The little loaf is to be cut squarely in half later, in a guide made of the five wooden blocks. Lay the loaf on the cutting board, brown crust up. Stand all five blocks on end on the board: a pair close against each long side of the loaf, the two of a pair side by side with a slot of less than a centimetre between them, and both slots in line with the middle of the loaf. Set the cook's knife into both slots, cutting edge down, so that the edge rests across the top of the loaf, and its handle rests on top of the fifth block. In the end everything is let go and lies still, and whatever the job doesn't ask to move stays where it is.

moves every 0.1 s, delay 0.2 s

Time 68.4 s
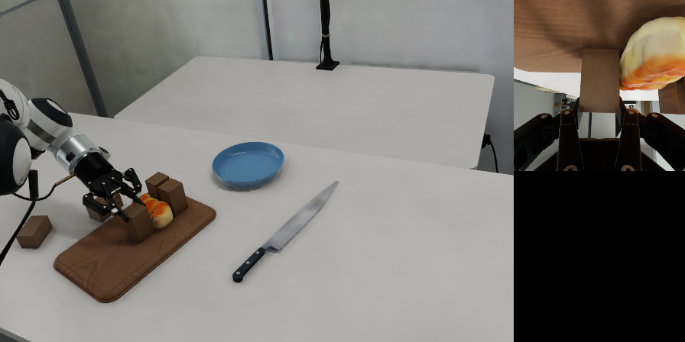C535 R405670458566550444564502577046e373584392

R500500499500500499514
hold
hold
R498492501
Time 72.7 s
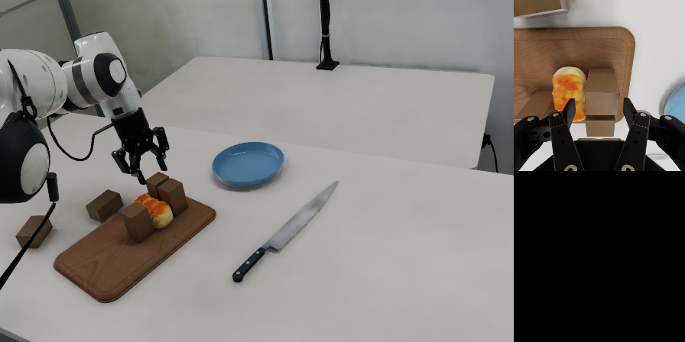C535 R411668488518597484564501577064e387578382

R504508502500501497500
R504505502500501497500
R504503502500502497500
R504503502500502497500
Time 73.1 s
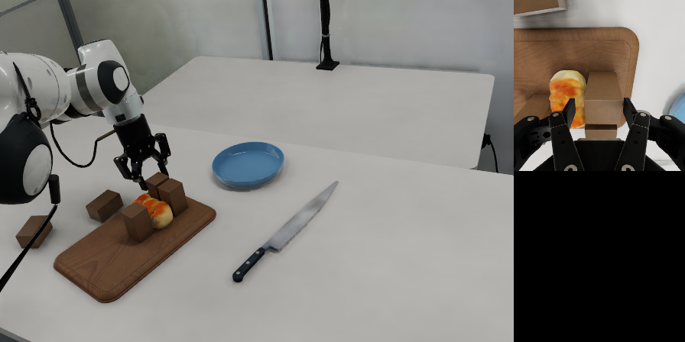C535 R411671487518597483564501577064e387578382

R505502502500502497500
R505502502500502497500
R504502503500501497500
R503502503
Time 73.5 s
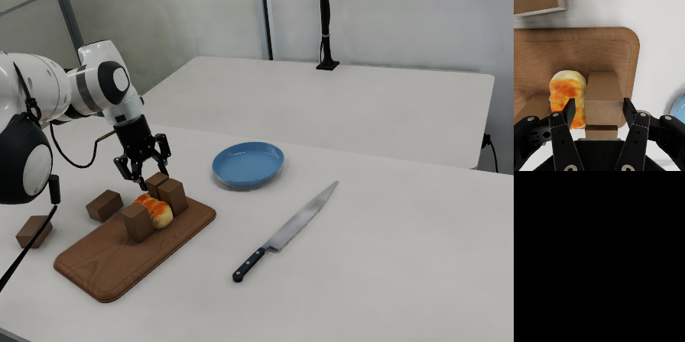C535 R411671487518597483564501576064e387579382

R501501503
R501500502
R501499502
R501498502
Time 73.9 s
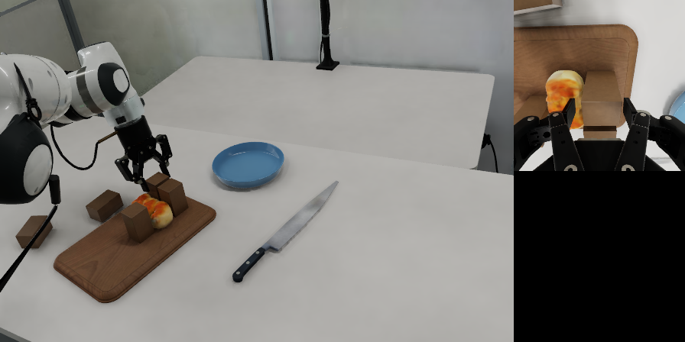C535 R412672488520596483565500576064e387579382

R501498501
R501499501
R500499501
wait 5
R500500500499500500460
R500500499499500500460
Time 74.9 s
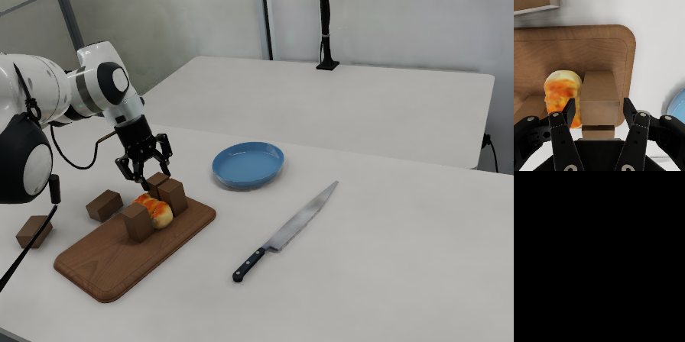C535 R412672488520596483565499576064e387579383

R500500499499500500460
R500500498499500500460
R500500498499500500460
R500500498499500500460
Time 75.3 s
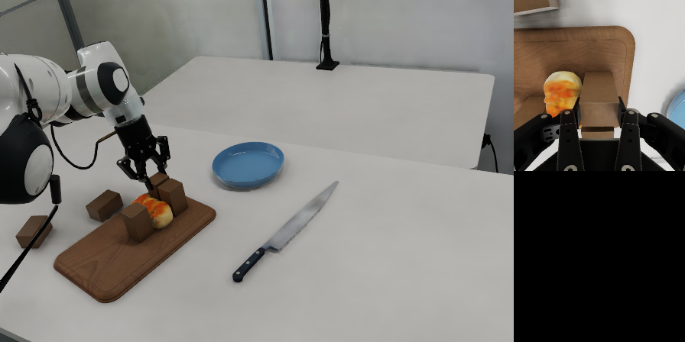C535 R412672488520597484565499576046e387579383

R500500498499500500460
hold
hold
hold
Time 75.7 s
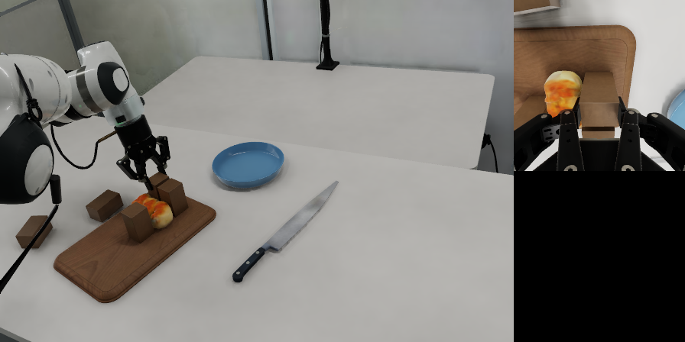C535 R412672488520596483565500576046e387579383

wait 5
R501498500
R502496501
R502494501500499500490
R503492503
R503492503501497500490
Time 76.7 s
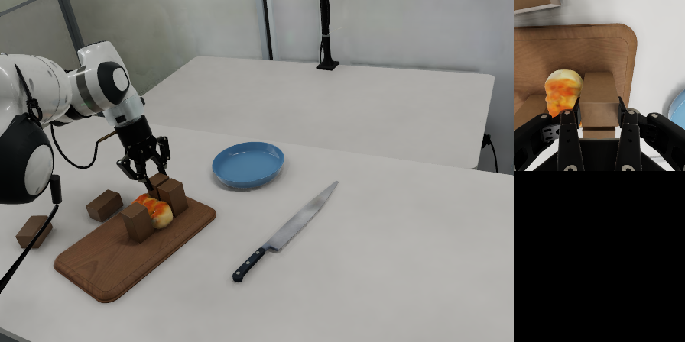C535 R412672488520596482565500576046e387579383

R503491503501497500490
R502493502
R502494501
R501495501
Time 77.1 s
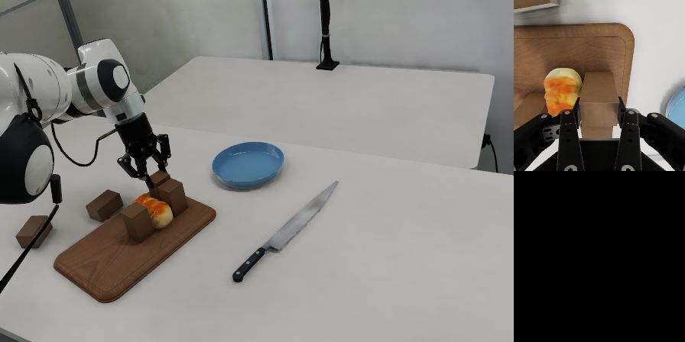C535 R413670488520596483565500576046e387579383

R501495500
R501496500
R501497500
R500497499
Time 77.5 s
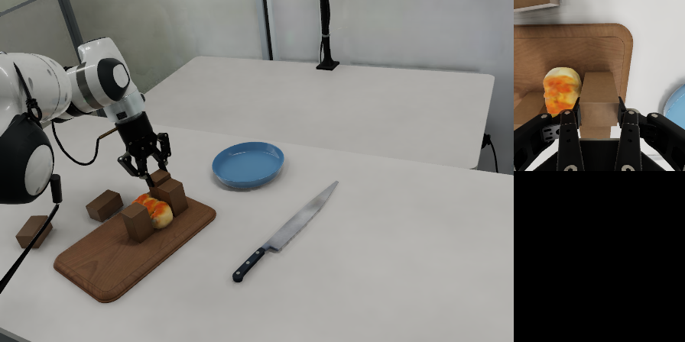C535 R413670489521596483564500577046e387579383

R500498499
R500498498
R500499498
R500499498
hold
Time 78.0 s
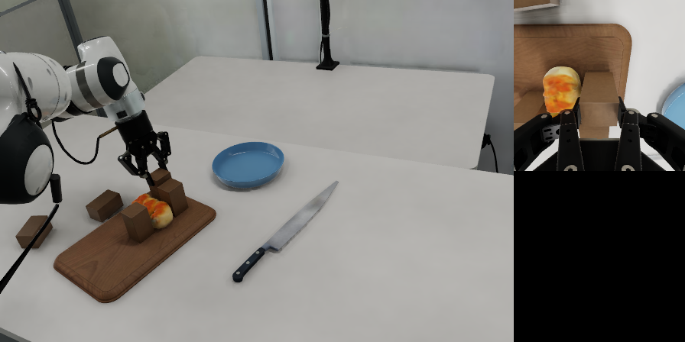C535 R413669489521596484563500577046e387579383

R500500498
R500501498
R500501498
R500501498
R500501498
R500501498
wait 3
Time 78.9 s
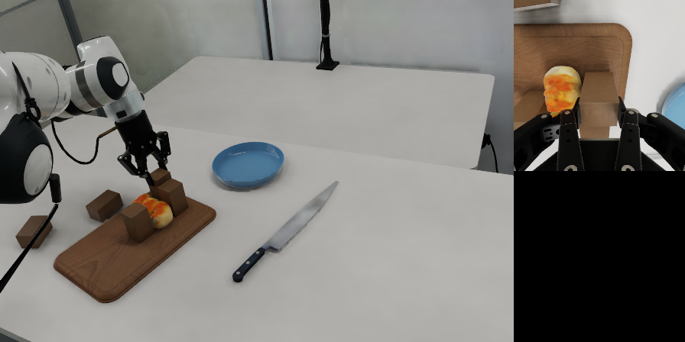C535 R413669489521596483563500577045e387579383

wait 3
R498502500
R496504498
R496506497
R496506498
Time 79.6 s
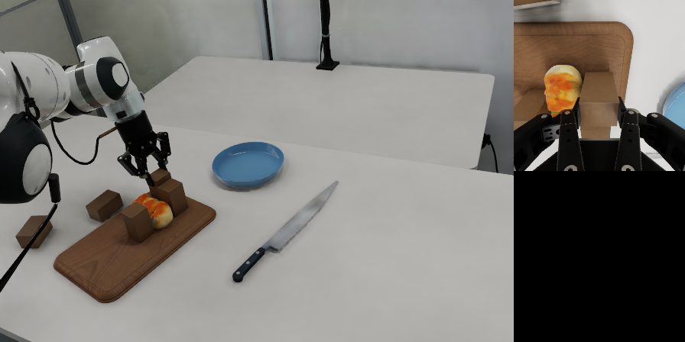C535 R413669488521596483563500578045e387579382

R497506500
R498505502
R499505503
R499504503
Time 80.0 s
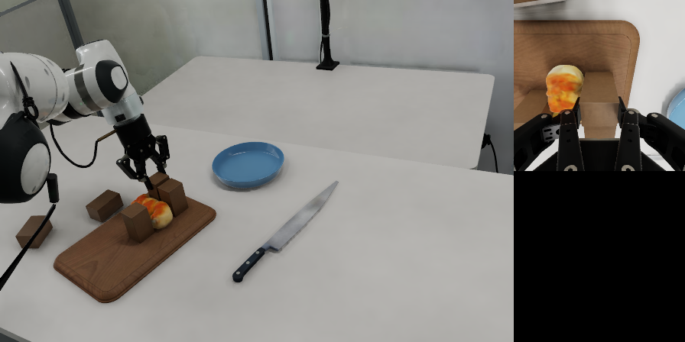C535 R412671487521596482563501578045e387578382

R499503504
R499502504
R499502504
R499502504
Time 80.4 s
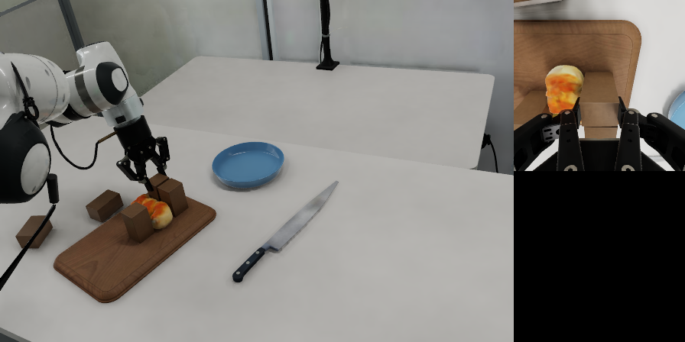C535 R412671486521596482563501578045e387578382

R499501503
R499501502
hold
hold
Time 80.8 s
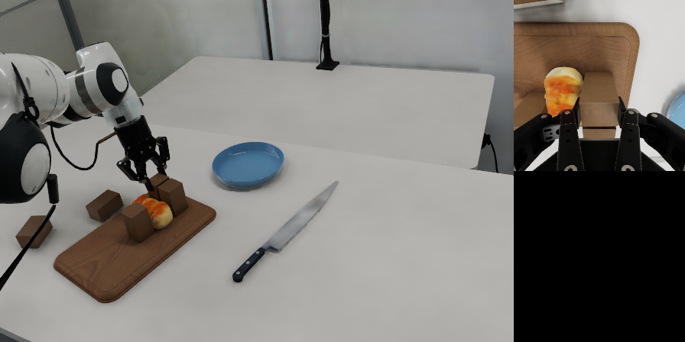C535 R412672487521596483562500578045e387578382

hold
hold
hold
R500500500500501500519
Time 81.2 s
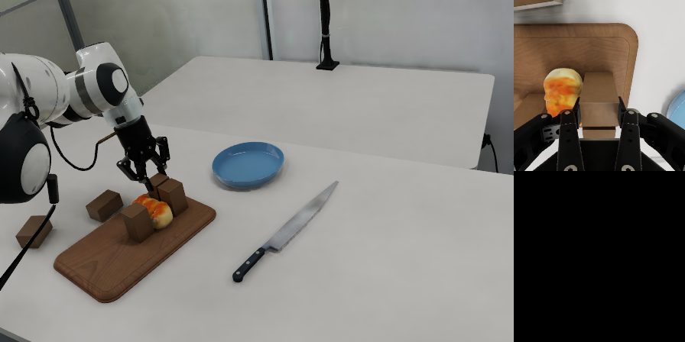C535 R412672487521596484563499577045e387578382

R500500500500500500519
R500500500500500500519
R500500500499500500514
hold
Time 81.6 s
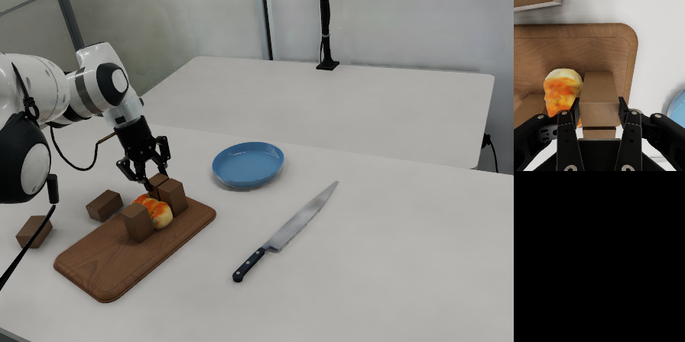C535 R412672487521596484564499577063e387578382

hold
hold
hold
hold
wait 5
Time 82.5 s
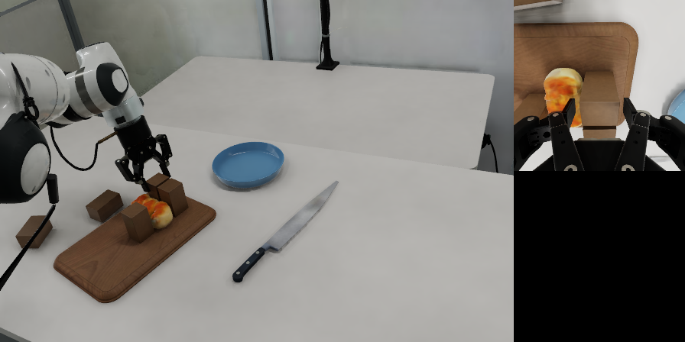C535 R412672487521596483564500577064e387578382

R500500502
R499492503
R499484504
R495474505501504501500
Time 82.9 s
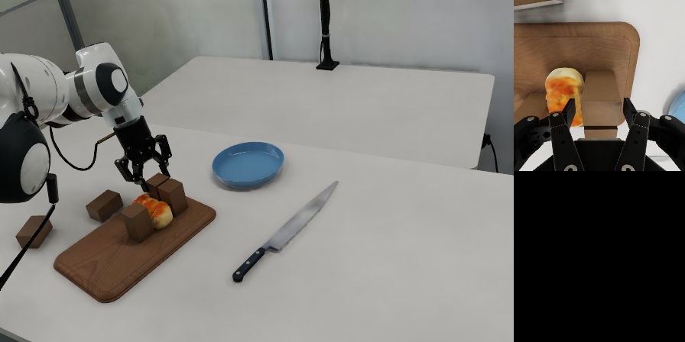C535 R412671487521596483564500577064e386578382

R491466506502508502500
R483470507503518503500
R477476507504527503500
R472486507504533503500
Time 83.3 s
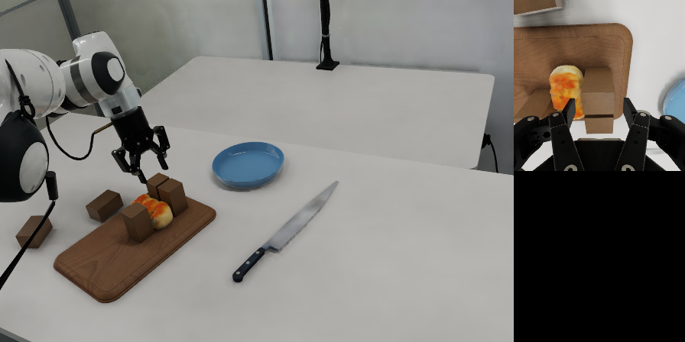C535 R411664489520596482569499573064e385578383

R471495508504536503500
R470502510503537503500
R470506512502538504500
R470509513501538504500
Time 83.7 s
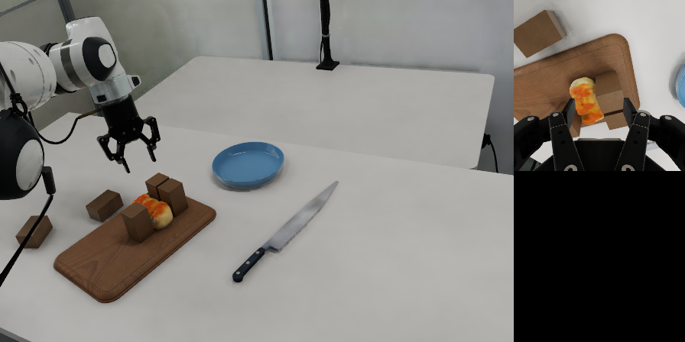C535 R402659490512597481589498546064e383579384

R470510514501538504500
R470510514500538503500
R469511513499538503500
R470512513497537503500
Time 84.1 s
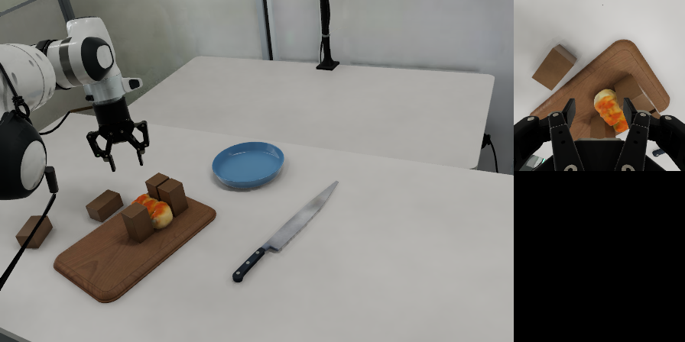C535 R393661493503598479600499510064e382582388

R471514513497537503500
R474517512496535502500
R477519511496534502500
R481522509496529502500
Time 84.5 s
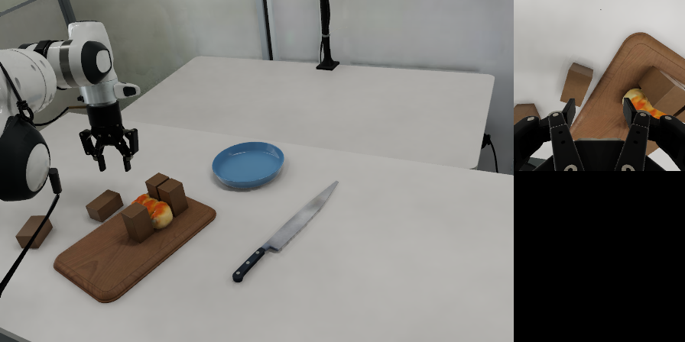C535 R384664495494597478596500474064e380586392

R484524508496524502500
R490524506498516502500
R493523506499510501500
R496519506501506501500
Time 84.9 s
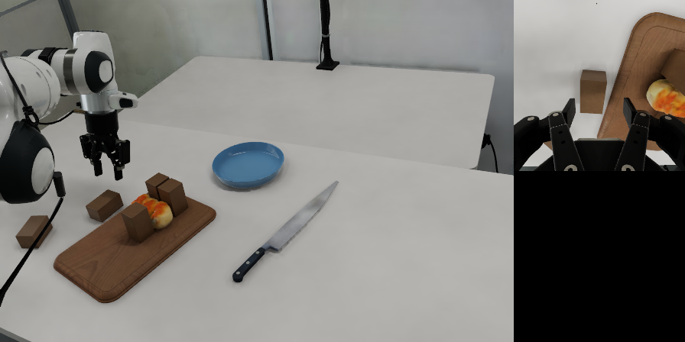C535 R378671496488596475587498452064e380589395

R498516506501505501500
R499511505501504502500
R499508504502503502500
R499505504502503502500
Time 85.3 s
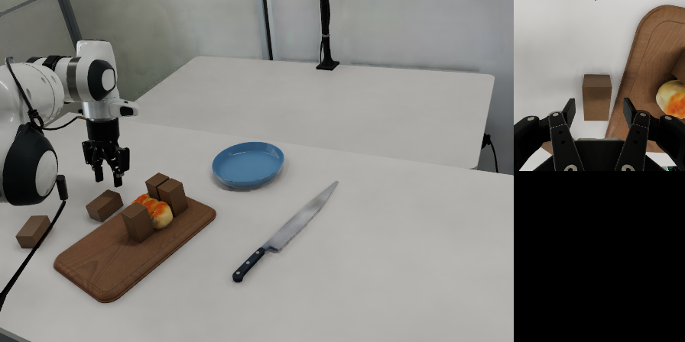C535 R378675497487596475586498449064e380591396

R499504504502503501500
R500504503502503501500
R500504503502503501500
R500504501
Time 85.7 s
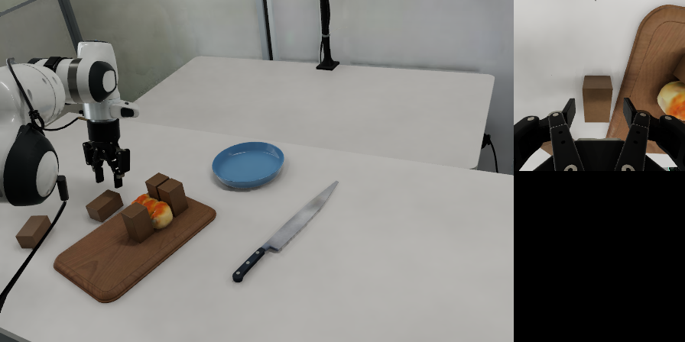C535 R378675497487596475585498448064e380591396

R500504499
R500502498
R500500498
R501499498
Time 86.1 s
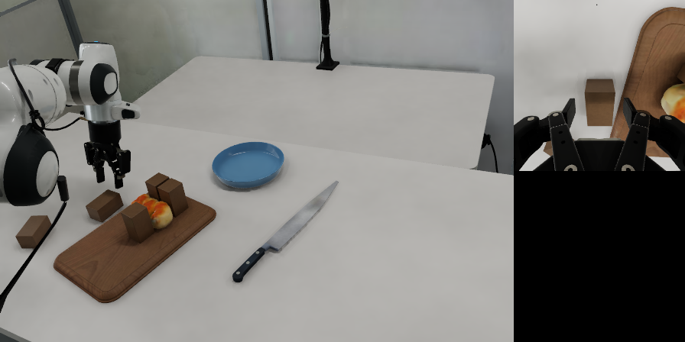C535 R377676498486596477584500446064e380591396

R500498498
R500497498
R499497498
R499497499
R499498499
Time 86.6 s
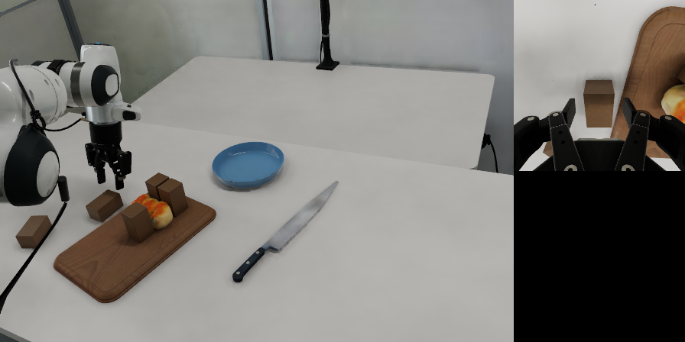C535 R378676498486596477584500446064e380591396

hold
hold
hold
hold
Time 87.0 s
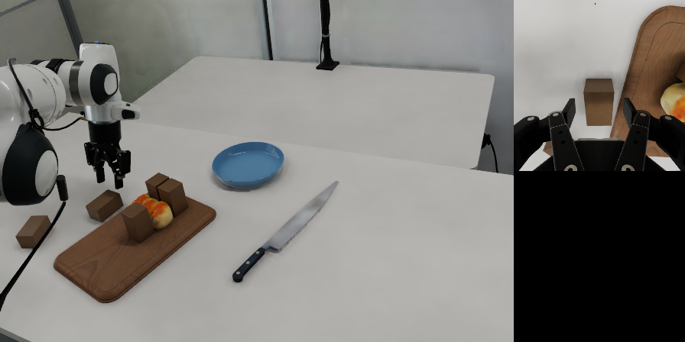C535 R377676498486596477584500446064e380590396

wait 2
R500505500
R499510499
R498517499
R498522499
R499524499
R499524499
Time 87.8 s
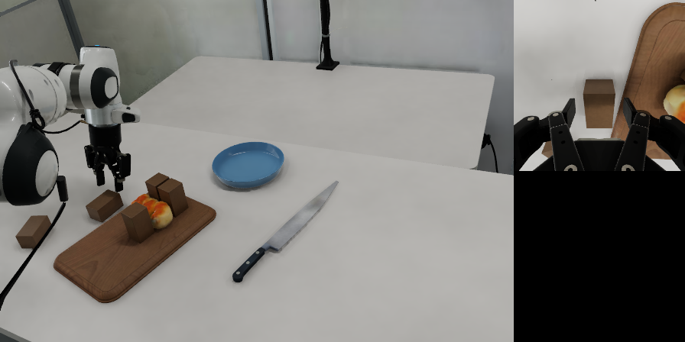C535 R377679497485596477584500446064e380590395

R500521500
R500519501
R501514503
R501511504
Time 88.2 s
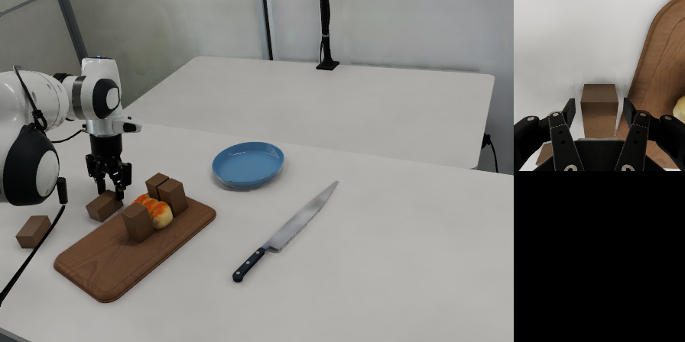C535 R376685496485596477584500446064e381590395

R502508504
R502507505
R502506505
R502506505
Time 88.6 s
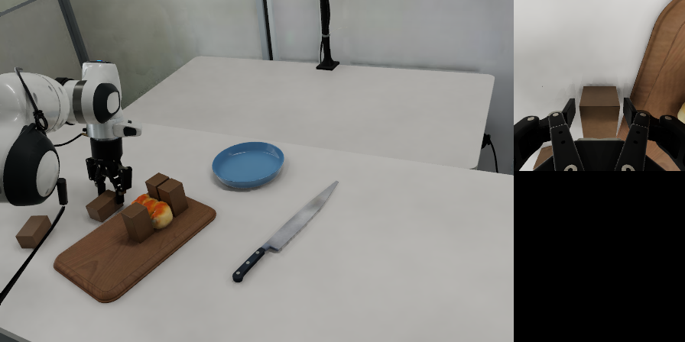C535 R376686495485596477584500446064e381591395

R502506505
R502506505
R502505504
R502504504
R501501504
R501500504
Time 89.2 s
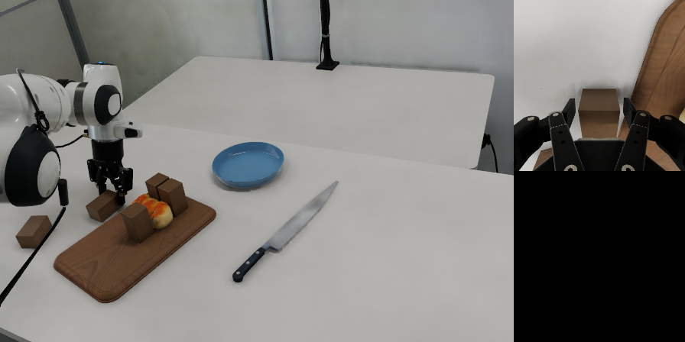C535 R376688496485596477584500446064e381591396

R500498504
R500499502
hold
hold
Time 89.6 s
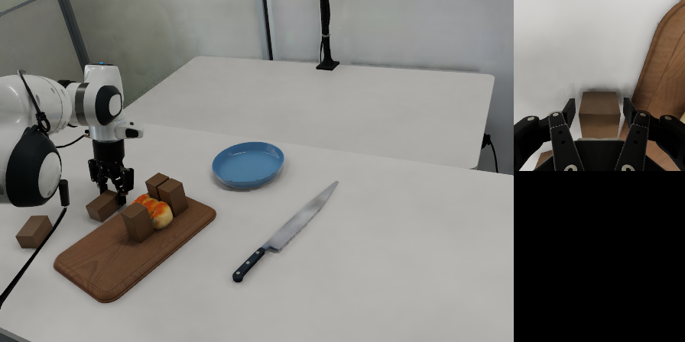C535 R376688497485596478584500446064e381592396

hold
hold
hold
hold
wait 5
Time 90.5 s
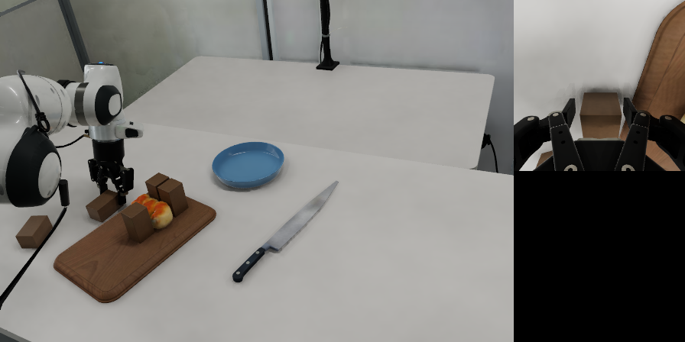C535 R376688497485596477584500446064e381592396

hold
R500499500499499500460
R500499500499499500460
R500500501500499500460
